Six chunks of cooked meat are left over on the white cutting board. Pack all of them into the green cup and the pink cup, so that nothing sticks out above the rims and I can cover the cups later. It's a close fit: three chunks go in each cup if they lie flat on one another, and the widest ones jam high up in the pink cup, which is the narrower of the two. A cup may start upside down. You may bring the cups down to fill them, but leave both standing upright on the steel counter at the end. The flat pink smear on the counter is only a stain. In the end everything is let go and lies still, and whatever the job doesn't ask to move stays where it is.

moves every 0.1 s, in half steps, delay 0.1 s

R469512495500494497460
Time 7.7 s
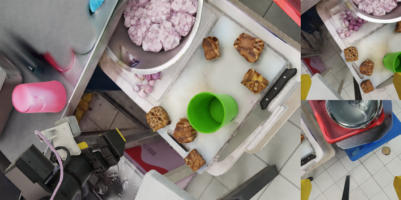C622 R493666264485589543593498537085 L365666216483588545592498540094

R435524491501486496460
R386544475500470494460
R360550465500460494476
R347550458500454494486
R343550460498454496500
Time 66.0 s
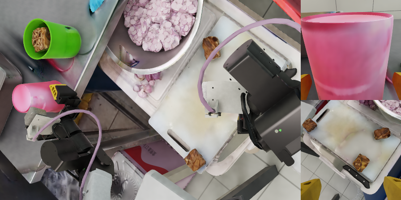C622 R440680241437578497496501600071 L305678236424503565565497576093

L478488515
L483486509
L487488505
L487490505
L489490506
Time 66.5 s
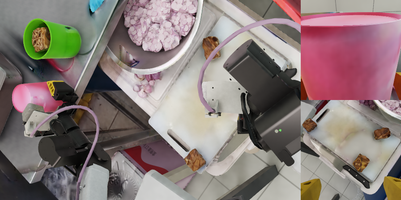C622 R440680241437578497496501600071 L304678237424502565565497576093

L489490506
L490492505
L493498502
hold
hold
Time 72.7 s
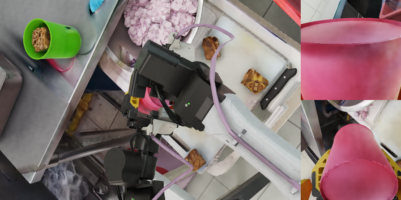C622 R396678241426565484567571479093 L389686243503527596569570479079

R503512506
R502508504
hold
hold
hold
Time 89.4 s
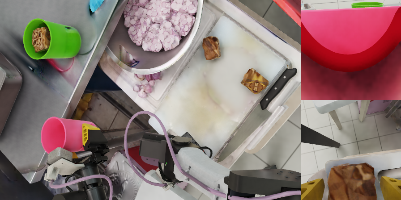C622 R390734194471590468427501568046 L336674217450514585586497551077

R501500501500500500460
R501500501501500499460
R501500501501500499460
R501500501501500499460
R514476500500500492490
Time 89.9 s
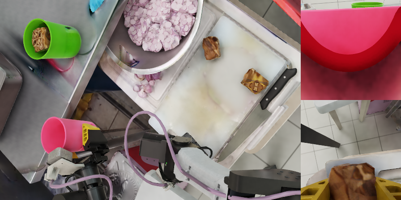C622 R390734194471590468427501568044 L336674217450514585586497551077

R528452499500500486490
R527410506500504489490 L501500501
R517372514501508499490 L504500501500502500490
R537344540502518504490 L540506527503528506490
R564328563502528504490 L577512550506552511490
R590328585503536503490 L618534570506576511490
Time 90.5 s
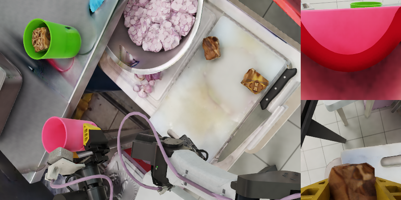C622 R397719196476591468430506571044 L339676219456514589589496545077

R600340592503540500490 L645548576506590514490
R605352587501540499490 L655552566508594515490
R603358583503538497490 L656554553509592517490
R592358581504538501490 L650546542515584519490
R583360578506536505490 L648540535519578521490
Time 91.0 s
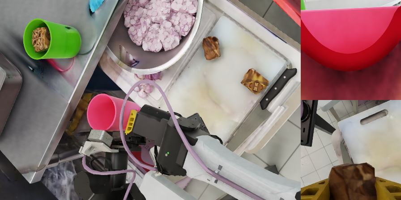C622 R414690217466591475451506587044 L369694232513514598599495488077

R567382563507528507490 L649520525526566516490
R554402551507524507490 L652500517534558510490
R538436527507514504490 L646498508531548505490
R527458512506508503490 L633504504527540498490
R521470504506506503490 L602506503520528497490
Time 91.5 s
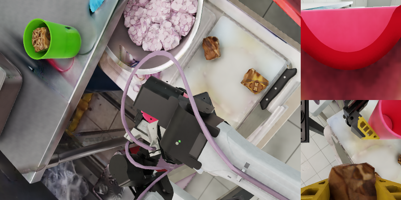C622 R420679225462590480461504592044 L400704235548506587588495452077

R516470504507506504490 L575506502513520495490
R513470504507506507490 L538490503514508500490
R513470504507504507490 L514480502513502501490
R511472505506504505490 L501482501510498501490
R507480504504502504490 L500488500507498501490
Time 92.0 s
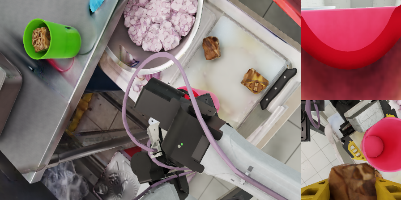C622 R422676224461590481461502592044 L407704236554502584584496446077

R502490504 L499492499
R500498503 L499496499
hold
hold
hold
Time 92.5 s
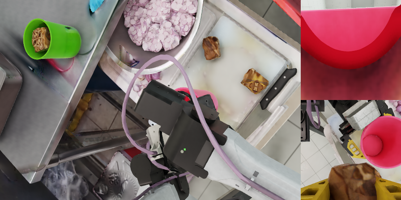C622 R422675225460590483462501592044 L407703235554500584584498446077

hold
R482498508
R464498515497500500490
R436498530
R418514541494500497490
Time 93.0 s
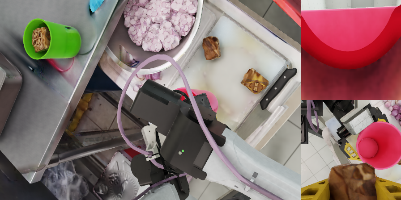C622 R416671228457589485462497593044 L407703235554500584584498446077

R416530539493500496490
R426536535493500496490
R447550521496500496490
R461560513500498497490
R482570502497498494490
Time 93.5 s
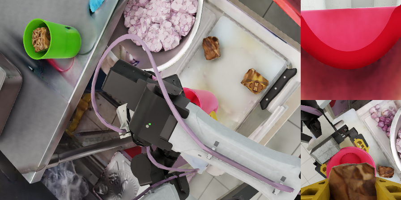C622 R405676234457589485463498593044 L407703235554500584584497446077

R489568500
R496544499500500500490
R497522497
R493504499503498506490
R493502499
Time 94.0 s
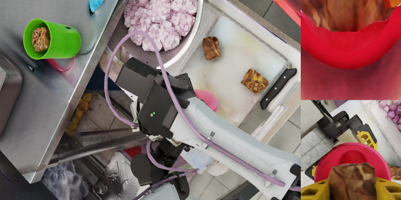C622 R405686234461591483463502593043 L407703235554500584584497446077

R493502499
R493504499
R493504499
R494504500
R497504497
R498504496
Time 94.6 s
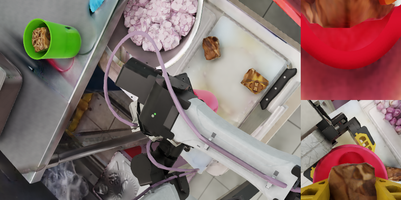C622 R405686234460590483463501593043 L407703235554500584584497446077

R500506497
R501506496
R501506496
R500502497
hold
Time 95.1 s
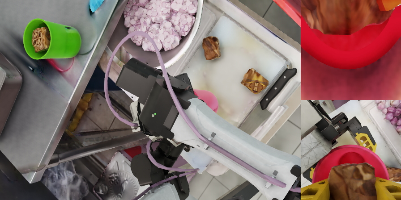C622 R405687234461590483463501593043 L407703235554500584584497446077

hold
hold
R500498500501500501514
R500498500500500500512
R500498500500500500511
hold
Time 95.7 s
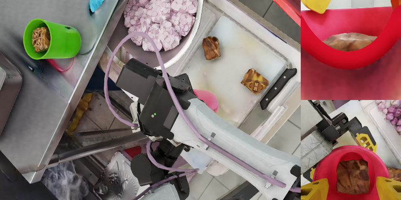C622 R405687234460590483463501593055 L407704235554501584584497447077

hold
L500496500
R506476497
R510452495498500496500 L499496501
R547442503499500499500 L469516492483496498490
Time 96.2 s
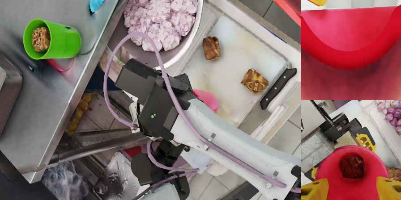C622 R405682234459590484463499593055 L407704235554501584584497447077

R584456510498500496500 L440534485465490497490
R614498519497508494500 L395506486470478502490
R621504532500516503500 L374472491483472509490
R588532541502548510500 L389466495490476510490
R546558554505578515500 L415472494492484506490
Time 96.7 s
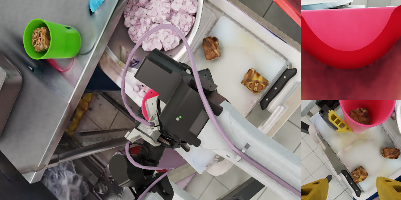C622 R426679238457590491476498597055 L384700234533511594594496467077

R517592555500594514500 L462490494493496502490
R505608559502602513500 L490494496
R503612558502602513500 L506492497499506501490
R506608552505602513500 L506486500503508503490
R508602544505592513500 L504480501504508504490
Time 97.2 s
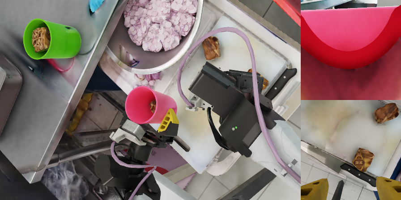C622 R433702241460591511525500597055 L380702234531516594595493470077

R512598536505584510500 L504478501506506505490
R511580529504566507500 L501480501504506504490
R508562524504550504500 L501486499
R501532523506532505500 L500494500
R498516520504522504500
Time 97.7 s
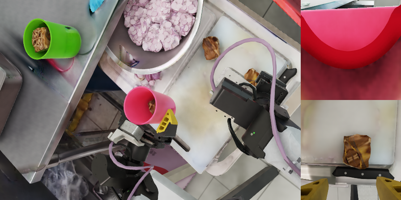C622 R437718242466591523557500582055 L381699234534514593594496466077

R499512516504514501500
R500512511503510500500
R502514510503508500500
R503514508501506499500
R504514507
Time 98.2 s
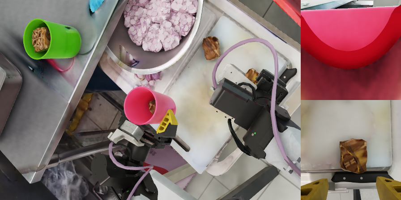C622 R436718243465590526560500580055 L381699234534514593594495466077

R504512504
R503510503
R503506503
hold
hold
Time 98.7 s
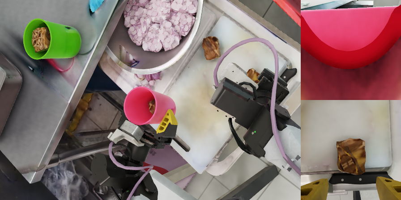C622 R436719244467590527561499579055 L381699234534514593594495466077

hold
R482506510503500503509
R465512522504500507509
R460526528504500507505
R460534531504500507500
R468536522503500506500
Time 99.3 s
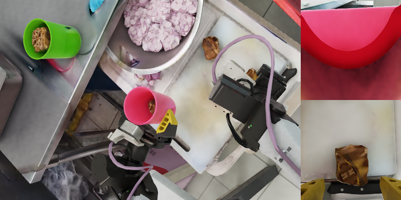C622 R432726247467590527561499579063 L381699234534514593594495466077

R479540516503500503500
R492536509501500501500
R497530503500500500500
R497516503
R496504504
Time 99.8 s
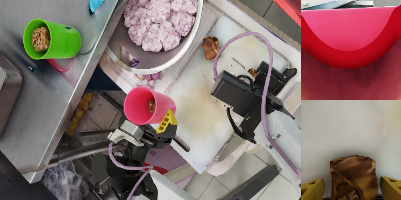C622 R431732247467591527561499579063 L381699234534514593594495466077

R496498504
hold
hold
hold
R500500503500500500460
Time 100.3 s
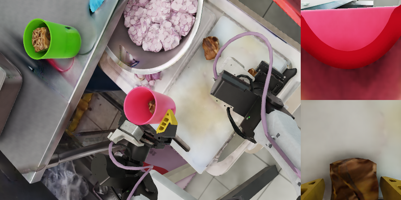C622 R431732248467590527561499579063 L381699234534514593594495466077

R501500501500500500460
R501500501500500500460
R500500500500500500460
R500500500500500500460
R500500500500500500460
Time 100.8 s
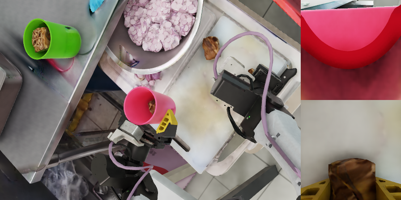C622 R431732247468591526562499579043 L381699234534514593594495466077

R514480491496500493490
R529460481490500485490
R519416477491488486490
R504376476494476495490
R469348463496444504490
R452348443493416507490
R448358427490400505490
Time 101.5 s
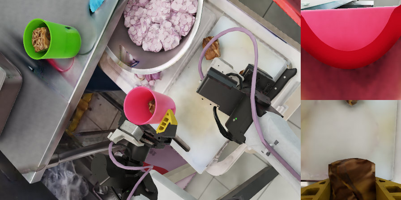C622 R426709246463591518542499591043 L381699234534514593594495466077

R452370417489396500490
R458382411484396496490
R462390406481396491490
R452388422486406498490
R440382435492416506490 L503500500503500500490
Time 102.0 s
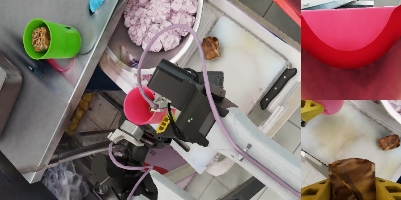C622 R412686240457590496491500600043 L381699234534514593594495466077

R453408448495438509490 L516492504509502503490
R469436454495454506490 L530486506514506502490
R501474455490470499490 L561488508521512501490
R510492460489480495490 L588494506524518501490
R516500463489488495490 L608514502518524495490
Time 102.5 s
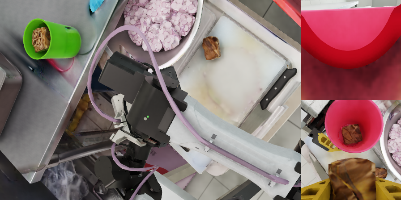C622 R403673238454588487467496594043 L388697236539507592592500461077

R510496469490490496490 L613522499515526492490
R505494472492492500490 L595530499508522491490
R503492473492492500490 L576530495503518491490
R497500480496494502490 L541510495504508496490
R494506492500496503490 L518498495
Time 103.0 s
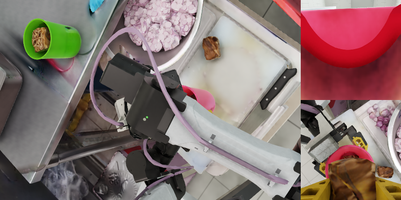C622 R404674235456588483464500593043 L407704236555502583583497445077

R490528499504498501490 L507498493
R489546503506500500490 L505504491
R496542502507500501490 L505508491
R499526504509500505490 L505512491
R503506506512502508490 L504510493
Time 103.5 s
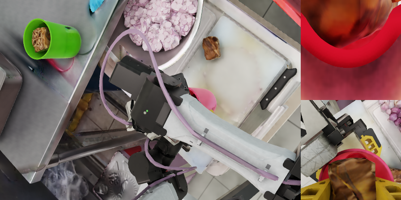C622 R404687233463591479462506592043 L407703236554501584584498446077

R506500505510502507490 L503504497
R504490507510502507490 L501502499
R503488508509502505490
R504488507509502505490
R504486507509502505490
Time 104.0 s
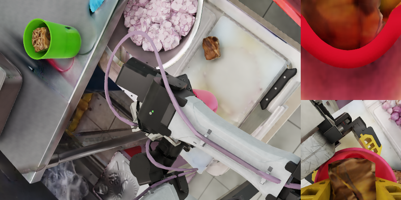C622 R404688233462590480462505592043 L407704236554501584584497447077

R507488507507502504490
R507486507509502503490
R507488507507502501490
R506488505506502503490
R503492503
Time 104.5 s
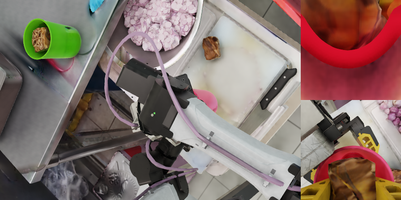C622 R404687234461590482463502593043 L407704236554501584584497447077

hold
hold
hold
hold
hold
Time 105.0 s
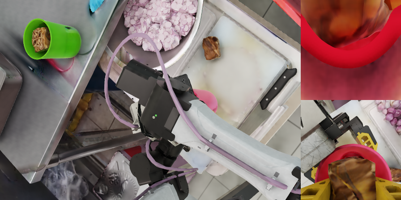C622 R405686234460590483463500593043 L407704236554501584584497447077

R499502501499500499514
R500502500499500499512
R500502500499500499511
hold
hold
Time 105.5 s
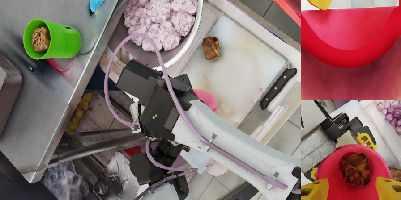C622 R405686234460590484463500593054 L407704236554501584584497447077

hold
R504480498
R510458495497500494500
R541446500497498497500 L496504499497500500490
R577456506497498497500 L491508497493498499490
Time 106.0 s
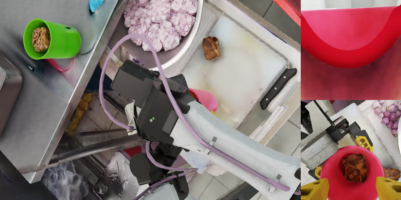C622 R404678234456589485462497593054 L407704235554501584584496446077

R604488518499504499500 L460524490477492498490
R610488526503512508500 L429536482465484497490
R559494542511540527500 L376500485469468501490
R499504559515566542500 L350470488476460502490
R460530569517582546500 L342450484483448503490
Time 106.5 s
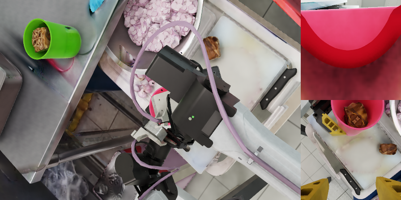C622 R424678239452588494479495598054 L388701234538510592592494462077

R446548575518590545500 L349448479487442502490
R443552575520592546500 L393464479490452499490
R446544572521594550500 L419468484493460499490
R448534572523596554500 L454482490496476499490
R451528572524596556500 L473488494496486499490
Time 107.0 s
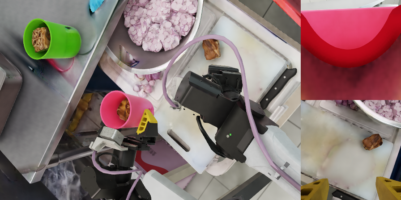C622 R419697246445579527529488595054 L367691231510513599599497491077

R457530569523598557500 L486494498499492499490
R462536569522598556500 L490492499
R467554565519596550500 L492488500
R472570559517594543500 L492488500
R475570550517586538500 L492488500
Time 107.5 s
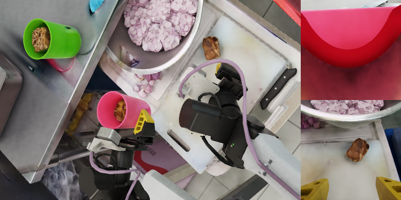C622 R411714253456563564577490563054 L366692231507514599600495493077

R479566543518576533500 L494490500
R480546536516560529500 L497494500
R476522532516548526500
R481492526515532525500
R486480520515522519500
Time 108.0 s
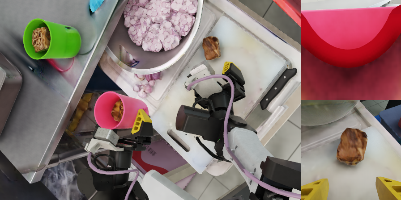C622 R408726256470558576591493540054 L365691231506514599600496494077

R498482514512516514500
R499488510509512508500
R497492509507510507500
R497492509507508507500
R497496506507506504500
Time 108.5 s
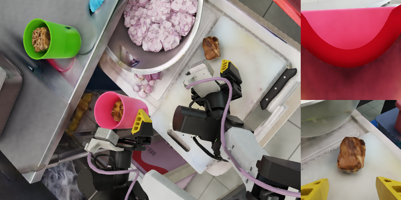C622 R407724258472553580594497535054 L365691231506514599600496494077

R499498504504504501500
hold
hold
hold
hold
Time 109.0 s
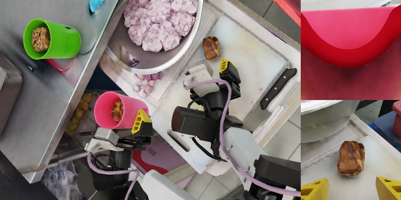C622 R407724258473552581594497534054 L365691231506514599600496494077

hold
R492504514501500501500
R484504532503502503500
R477514547
R476520557503504503500
R482524554
